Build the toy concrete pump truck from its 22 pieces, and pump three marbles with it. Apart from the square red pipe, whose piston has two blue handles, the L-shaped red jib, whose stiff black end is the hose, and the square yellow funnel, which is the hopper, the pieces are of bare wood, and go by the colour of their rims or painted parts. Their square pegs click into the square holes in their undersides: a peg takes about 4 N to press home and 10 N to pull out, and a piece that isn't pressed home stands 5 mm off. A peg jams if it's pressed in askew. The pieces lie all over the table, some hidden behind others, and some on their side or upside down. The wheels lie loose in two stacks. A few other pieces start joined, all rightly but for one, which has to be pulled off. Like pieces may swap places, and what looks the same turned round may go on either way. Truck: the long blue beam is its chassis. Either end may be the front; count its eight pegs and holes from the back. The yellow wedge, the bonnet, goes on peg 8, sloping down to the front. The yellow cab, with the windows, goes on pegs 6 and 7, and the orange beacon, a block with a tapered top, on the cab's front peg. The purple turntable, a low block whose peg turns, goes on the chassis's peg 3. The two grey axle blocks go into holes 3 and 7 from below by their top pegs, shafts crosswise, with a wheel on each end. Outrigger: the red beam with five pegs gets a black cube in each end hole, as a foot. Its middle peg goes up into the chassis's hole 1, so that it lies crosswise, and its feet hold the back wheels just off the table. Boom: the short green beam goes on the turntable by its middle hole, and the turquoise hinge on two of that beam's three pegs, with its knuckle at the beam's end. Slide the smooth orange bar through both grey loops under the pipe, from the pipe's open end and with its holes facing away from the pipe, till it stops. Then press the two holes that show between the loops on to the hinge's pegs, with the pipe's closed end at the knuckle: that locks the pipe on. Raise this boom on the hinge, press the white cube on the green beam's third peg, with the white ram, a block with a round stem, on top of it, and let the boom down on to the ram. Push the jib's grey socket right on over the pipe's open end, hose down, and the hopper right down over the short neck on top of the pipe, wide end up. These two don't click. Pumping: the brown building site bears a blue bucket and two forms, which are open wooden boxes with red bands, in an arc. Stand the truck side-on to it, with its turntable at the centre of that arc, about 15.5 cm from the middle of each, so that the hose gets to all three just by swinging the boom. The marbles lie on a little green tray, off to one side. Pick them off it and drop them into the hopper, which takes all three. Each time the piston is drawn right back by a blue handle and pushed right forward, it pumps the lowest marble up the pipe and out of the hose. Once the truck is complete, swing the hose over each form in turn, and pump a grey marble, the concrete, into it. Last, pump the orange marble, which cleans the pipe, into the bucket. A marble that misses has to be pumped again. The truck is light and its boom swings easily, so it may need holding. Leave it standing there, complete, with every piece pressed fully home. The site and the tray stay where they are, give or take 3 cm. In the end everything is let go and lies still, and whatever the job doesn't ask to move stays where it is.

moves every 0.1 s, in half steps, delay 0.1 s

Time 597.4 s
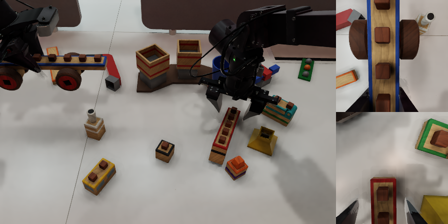C547 R541627366506599510591499459057 L433598375537593500500500400031

R501514502
R501508502
R503504501
R503502501499498503460
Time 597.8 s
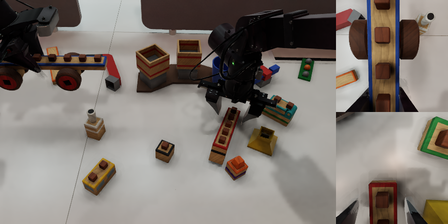C547 R541628366506599510591499459057 L433598375537593500500500400031

R503502501499498503460
R500502500501498502460
R498502501500498500470
R498502501500498500470
